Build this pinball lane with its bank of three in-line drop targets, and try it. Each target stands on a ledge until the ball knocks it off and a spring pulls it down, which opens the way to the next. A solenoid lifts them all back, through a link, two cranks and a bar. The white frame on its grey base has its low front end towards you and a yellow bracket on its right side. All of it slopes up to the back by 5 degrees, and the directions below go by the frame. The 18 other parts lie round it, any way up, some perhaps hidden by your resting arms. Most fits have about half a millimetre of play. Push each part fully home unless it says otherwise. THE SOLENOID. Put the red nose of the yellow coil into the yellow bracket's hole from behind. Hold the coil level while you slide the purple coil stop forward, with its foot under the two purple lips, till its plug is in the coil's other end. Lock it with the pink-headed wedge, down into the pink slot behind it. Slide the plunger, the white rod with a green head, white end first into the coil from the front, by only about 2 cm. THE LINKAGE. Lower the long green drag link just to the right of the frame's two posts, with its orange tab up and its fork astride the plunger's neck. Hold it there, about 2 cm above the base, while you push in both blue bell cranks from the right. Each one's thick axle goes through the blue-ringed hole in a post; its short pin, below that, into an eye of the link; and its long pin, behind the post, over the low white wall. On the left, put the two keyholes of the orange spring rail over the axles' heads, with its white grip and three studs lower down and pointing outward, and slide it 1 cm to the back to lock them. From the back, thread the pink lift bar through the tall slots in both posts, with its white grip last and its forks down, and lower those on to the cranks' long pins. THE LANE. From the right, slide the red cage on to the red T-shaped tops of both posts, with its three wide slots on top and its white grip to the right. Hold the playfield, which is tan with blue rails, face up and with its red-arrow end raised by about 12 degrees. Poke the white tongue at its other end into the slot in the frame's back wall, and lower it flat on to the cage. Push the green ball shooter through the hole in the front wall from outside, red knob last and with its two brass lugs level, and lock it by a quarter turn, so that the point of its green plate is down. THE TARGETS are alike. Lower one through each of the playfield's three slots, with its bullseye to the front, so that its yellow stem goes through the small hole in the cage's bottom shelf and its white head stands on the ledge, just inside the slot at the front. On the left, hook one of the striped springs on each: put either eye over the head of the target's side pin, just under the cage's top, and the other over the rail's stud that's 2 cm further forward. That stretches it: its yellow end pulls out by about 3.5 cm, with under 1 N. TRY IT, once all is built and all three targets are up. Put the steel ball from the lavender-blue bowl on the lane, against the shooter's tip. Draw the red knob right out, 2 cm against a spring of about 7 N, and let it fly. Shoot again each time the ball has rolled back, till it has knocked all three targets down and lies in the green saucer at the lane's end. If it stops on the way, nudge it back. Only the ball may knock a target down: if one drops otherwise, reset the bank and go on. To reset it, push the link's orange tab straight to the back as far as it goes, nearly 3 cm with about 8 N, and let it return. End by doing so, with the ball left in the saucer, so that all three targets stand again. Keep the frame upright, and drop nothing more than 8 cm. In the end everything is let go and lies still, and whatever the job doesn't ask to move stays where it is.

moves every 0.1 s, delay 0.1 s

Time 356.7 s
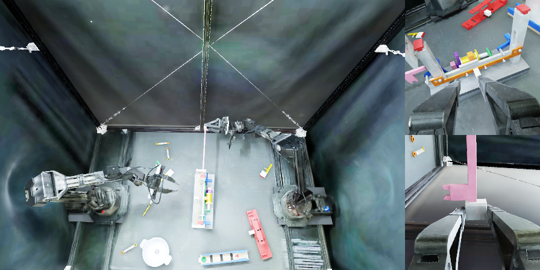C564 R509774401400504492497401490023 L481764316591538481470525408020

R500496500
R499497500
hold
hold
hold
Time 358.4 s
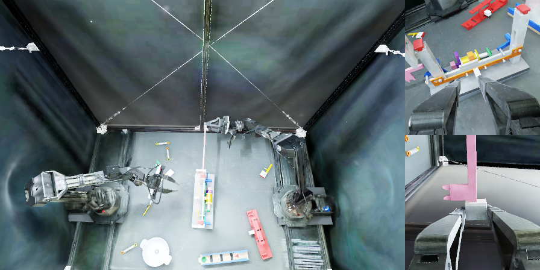C564 R509772401400502492499401490023 L481764316591538481470525408020

R501503497
R500502498
hold
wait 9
R500500497
R499501494
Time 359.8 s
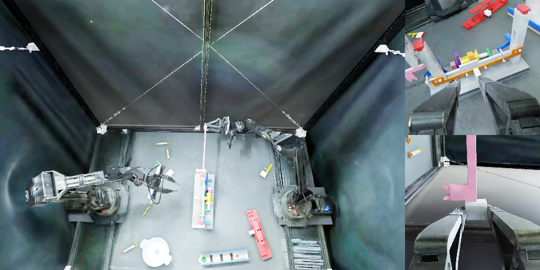C564 R509773400400503492498400490023 L481764316591538481470525408020

R499501493500499500490
R498500494
R498500495
R498500496
R498501497
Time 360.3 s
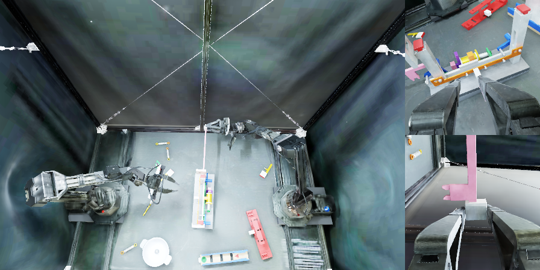C564 R509773399400503492498401490023 L481764316591538481470525408020

R498500497
R498501497
R498500497
R498500497
R498501497
R498500497
R498500497
R498501497
R499500498
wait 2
R500501496
R500501492
R499501490
